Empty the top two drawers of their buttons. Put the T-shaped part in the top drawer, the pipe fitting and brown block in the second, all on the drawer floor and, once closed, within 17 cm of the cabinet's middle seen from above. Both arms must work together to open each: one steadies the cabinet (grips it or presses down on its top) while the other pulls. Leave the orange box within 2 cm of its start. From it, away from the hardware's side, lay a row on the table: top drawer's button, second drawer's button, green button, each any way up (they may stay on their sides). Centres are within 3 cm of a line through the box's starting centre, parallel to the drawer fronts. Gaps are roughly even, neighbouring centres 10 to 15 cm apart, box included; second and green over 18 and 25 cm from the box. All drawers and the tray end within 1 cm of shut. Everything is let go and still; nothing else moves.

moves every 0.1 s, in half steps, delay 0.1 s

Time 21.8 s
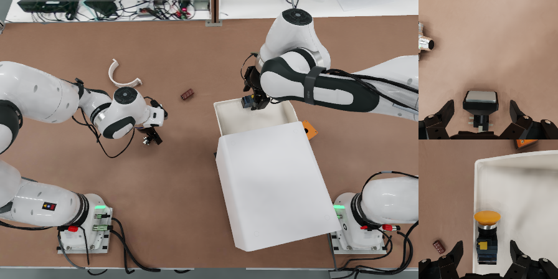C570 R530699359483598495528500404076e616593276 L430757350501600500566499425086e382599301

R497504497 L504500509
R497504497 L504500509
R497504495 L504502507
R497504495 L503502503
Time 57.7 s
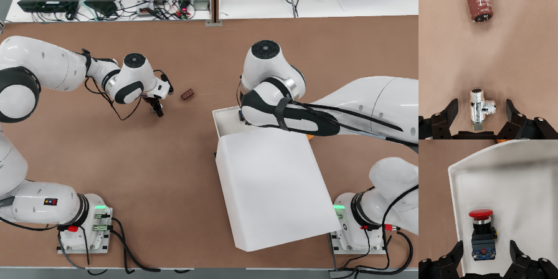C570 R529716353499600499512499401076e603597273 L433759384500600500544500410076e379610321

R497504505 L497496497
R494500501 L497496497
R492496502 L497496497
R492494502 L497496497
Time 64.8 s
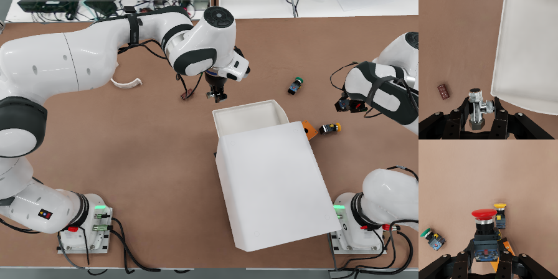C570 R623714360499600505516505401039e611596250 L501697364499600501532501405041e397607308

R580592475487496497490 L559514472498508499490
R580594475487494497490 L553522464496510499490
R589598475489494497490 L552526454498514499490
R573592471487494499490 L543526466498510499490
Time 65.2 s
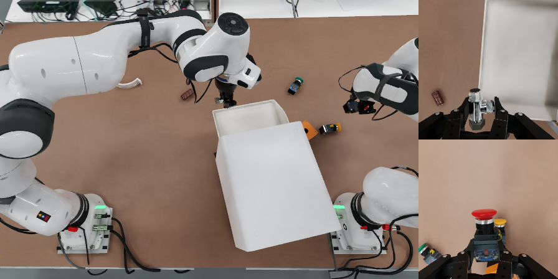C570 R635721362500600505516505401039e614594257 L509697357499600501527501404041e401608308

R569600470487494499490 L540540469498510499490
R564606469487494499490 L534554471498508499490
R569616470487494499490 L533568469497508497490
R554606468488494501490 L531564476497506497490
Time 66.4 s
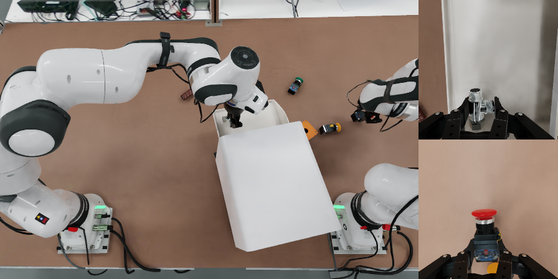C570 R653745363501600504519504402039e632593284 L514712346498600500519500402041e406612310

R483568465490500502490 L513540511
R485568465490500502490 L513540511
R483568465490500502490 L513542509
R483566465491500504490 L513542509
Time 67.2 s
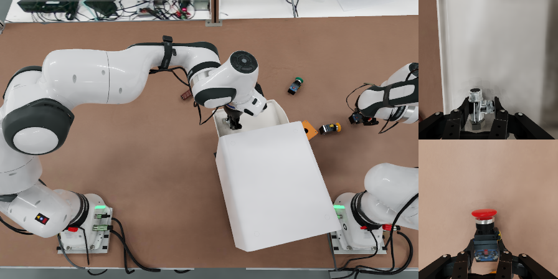C570 R654750363501600504519503402039e636594289 L514716346498600500519500402041e406613311

R480548464493498504490 L513524509
R480548462491498504490 L513524509
R479548460491498504490 L511524510
R479548460491498504490 L511524510
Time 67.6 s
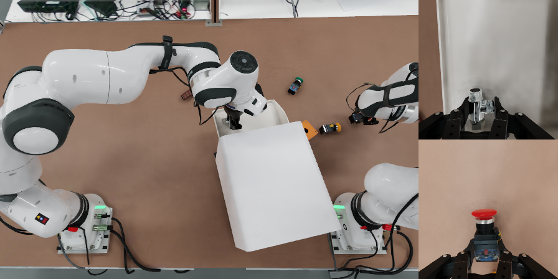C570 R654749363501600504519504402039e636594289 L515716346498600500519500402041e406613311

R479548460491498504490 L511524510
R479548460491498504490 L511524510
R479548460491498504490 L511524510
R480544464492500502490 L510524508
R487534472 L507518504
R492518484 L507510502
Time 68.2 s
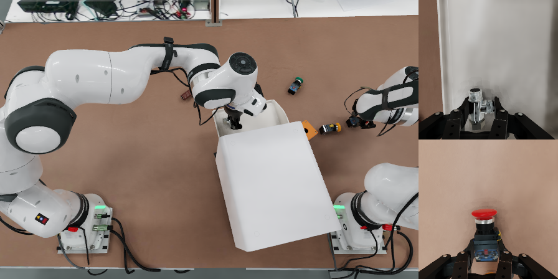C570 R652754360500600501520501402039e638595292 L515718347499600500519500402041e407614312

R498506490 L504502501
R498504490 L504498501
R498504490 L502498501
R498504490 L502498501
R498504490 L502498501
R498504490 L502498501
R498504490 L502498501
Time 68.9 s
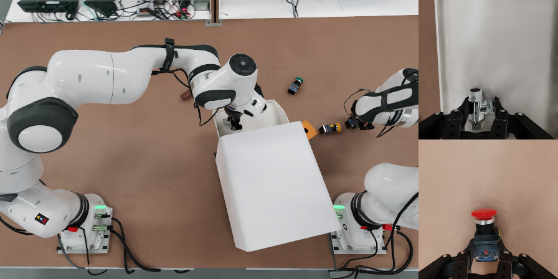C570 R652755359500600501519501402039e639596293 L516719347499600500519500402041e407615312

R498504490 L502498501
R498504490
R498504490
R498504490
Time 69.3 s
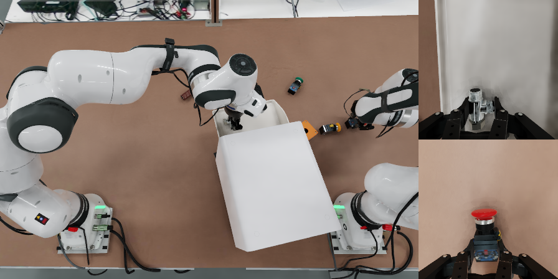C570 R652755359500600501519501402039e639596293 L516719347500600500519500402041e407615312

R498504492
R498504492
R498504492498500500524 L500498502500500500524
R498502492498500500524 L500498502500500500524
R498502492498500500524 L500498502500500500524
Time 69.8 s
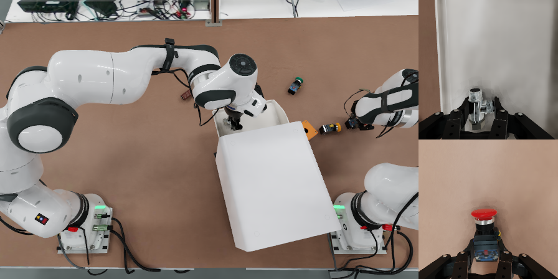C570 R652755359501600501519501402042e639596293 L516719347500600500519500402043e407615312

R497502497498500500518 L500498502500500500518
R497498505500500500506 L500500500500500500506
R499496511
R499494511
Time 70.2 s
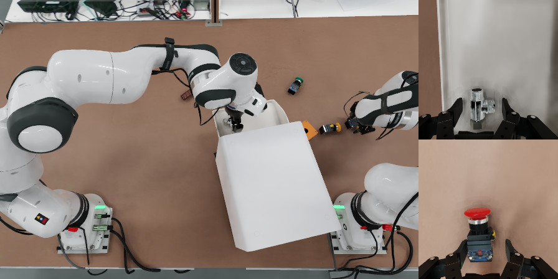C570 R651756357500600500519499402063e639595292 L516719348500600500520500402064e407614312

R499494511
R499494513
R499494513
R499494513
R499494513
R499466513 L498472500
R499438513 L498442500
R487402520500494500515 L486408518498496500506
R473372525500490500515 L473382530499492502506
R452384539502482500514 L456402546496484501506
R436408547504476499500 L445436558494480500500
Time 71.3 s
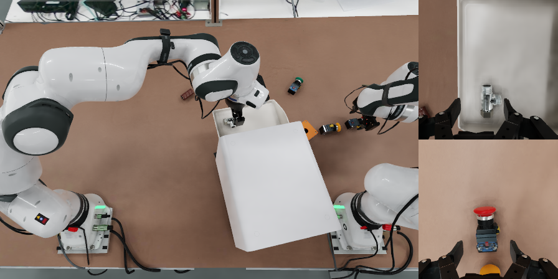C570 R650745361501600499520499402078e633593286 L515706353500600503524503403070e405612311

R423438553502472501500 L436470566492476500500
R436466539501478504500 L448492546490482501500
R437476543500478506500 L449508542490482501500
R434478550498476507500 L448514540492484500500
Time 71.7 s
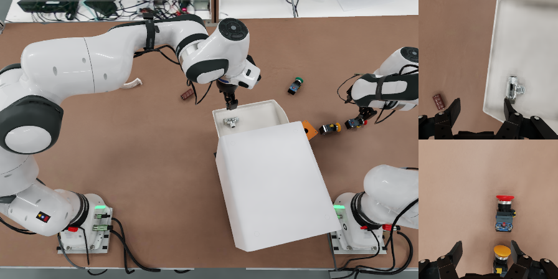C570 R642738367503600501531500405078e627592281 L508703365499600503533503406070e402611311

R426478558498472507500 L444520545491482498500
R437484551498476507500 L454518530491486498500
R437486553497474505500 L452526531491486496500
R436488556495472505500 L453534533493486496500
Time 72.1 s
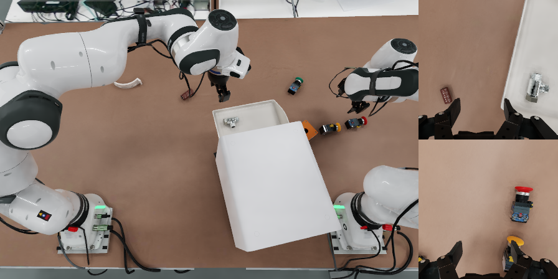C570 R633735374502600502540501408078e627593283 L500705373498600503540503408070e400611313

R427486562495470503500 L446542539493486496500
R439488551495476505500 L457534527493488496500
R435488554495476505500 L456536528493488496500
R434486556497474503500 L454538530493488496500
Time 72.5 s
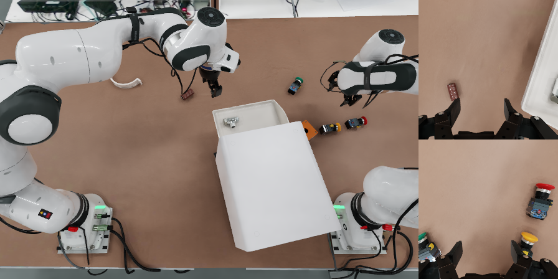C570 R626734380501600502549501413078e629594287 L494710380498600503545504411070e398611315

R425482563497472503500 L447546536492486494500
R436486549497478503500 L459538527492488494500
R435486552495478503500 L456540528492488494500
R431484555495478503500 L454540530492488494500
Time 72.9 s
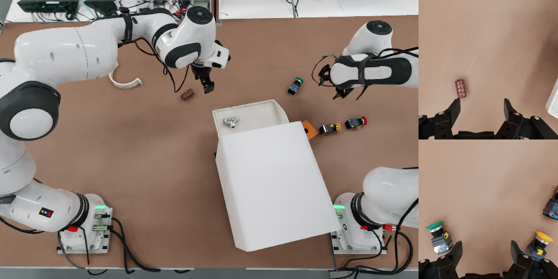C570 R618732388502600502560500420078e630595293 L486716388497600503551504414070e395612317

R423482563495474503500 L445544537492486494500
R435486552497480503500 L457534525492490494500
R431488553497480505500 L455538526492490494500
R430488555497478503500 L454540528494490493500
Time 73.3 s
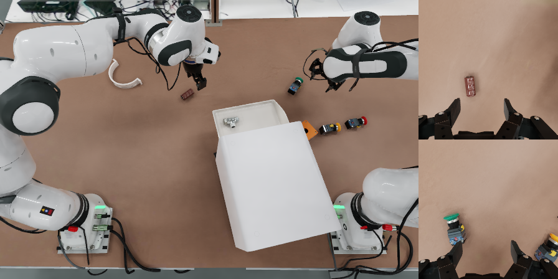C570 R609731395501600502568500427078e632597299 L478721395497600503556504417070e393613320

R423486561495474503500 L447546534494488493500
R434488550495480503500 L456536524495490495500
R441504544495482503500 L463546518493492496500
R450518538495484503500 L474552511495494495500
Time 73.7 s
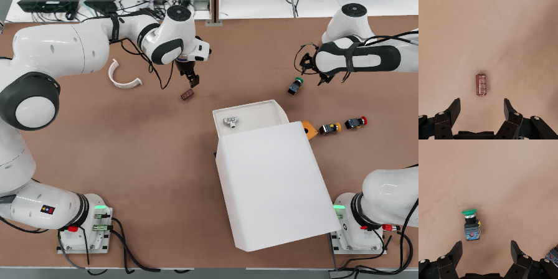C570 R602730402501600502574500433078e633600304 L471726400497600502560504420070e392614322

R455526534497486503500 L478556510494496493500
R458524531497488503500 L480554509495496495500
R466518527497492503500 L483544506495498495500
R475516523497494503500 L488536503
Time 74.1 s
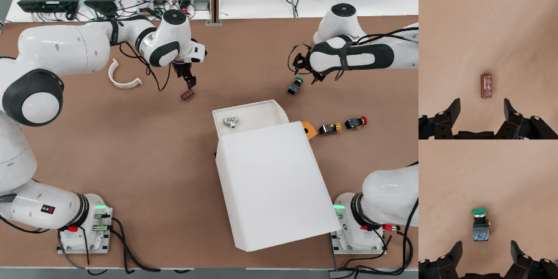C570 R597734405501600501579500438078e634604310 L467733403498600501562502422070e391616324

R482514517 L494530500
R485512514 L495526497
R486510512 L495526497
R485510512 L493526498
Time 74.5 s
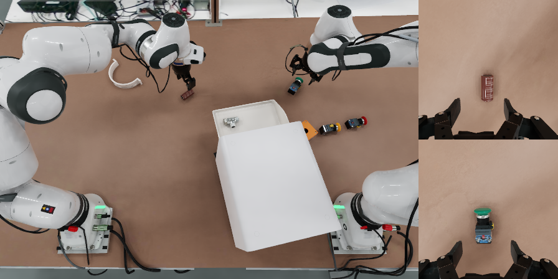C570 R596738406501600500580499440078e635606314 L467737403499600500563501422070e391618326

R485510514 L494526500
R485510514 L494526500
R485506514 L493520498
R485500514 L495516497
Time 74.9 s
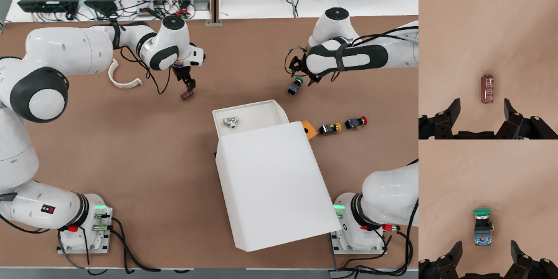C570 R596740406501600499580498440078e635607315 L467740403499600500563501422070e392619327

R485496514 L495510497
R486494516 L495508497
R485494514 L495506497
R485494514 L495506497
R487494514 L495506497
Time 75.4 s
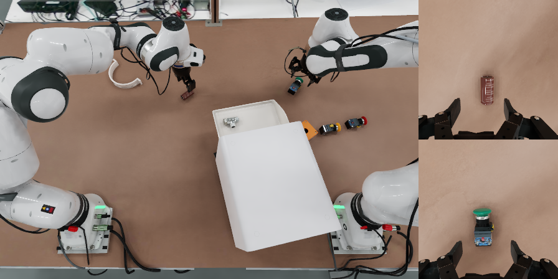C570 R596741406501600499580499440078e635607316 L467741403499600500563501422070e392619328

R487494514 L496504499
R487494514 L496502499
R487494514
R485494514
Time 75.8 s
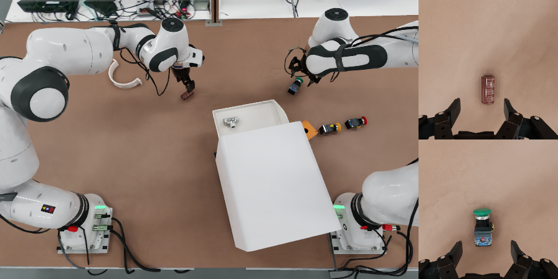C570 R596741406501600499580499440078e635607316 L466741403499600500563500423070e391619328

R486494512
R491498506 L503498497
R495498503 L503498497
R497498503
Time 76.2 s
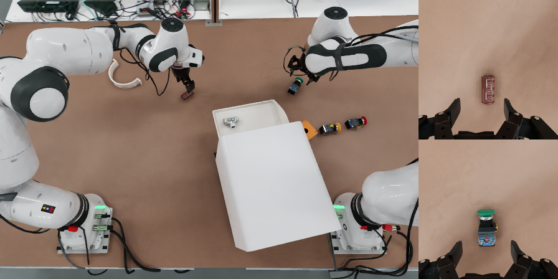C570 R595740407500600500580500440078e635608316 L466741403499600500563500422070e391619328

R497498503
R497498503
R496498501
R496498501
R496498501
